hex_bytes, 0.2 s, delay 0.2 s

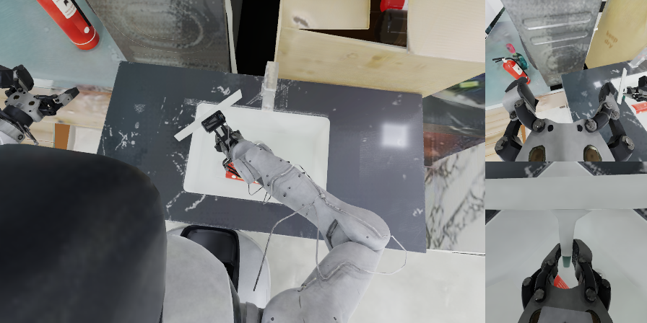R -73 946 333, -45 67 58, 79 0 61, 21. L -455 641 367, 35 24 90, 93 -1 -36, 120. Camera 1051, 0 97 24, 100 0 0

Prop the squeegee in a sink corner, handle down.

8117FC80580480E7FC882800800800800800800000
